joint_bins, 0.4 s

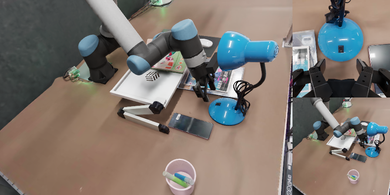R joints -197 -66 112 -157 -86 -11, 643 -32 83, 37 -3 -93, -8 -100 0, 63. Camera 746 -544 634, -45 53 -72, 86 47 -19

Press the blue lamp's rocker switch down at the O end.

128 122 130 132 126 128 255
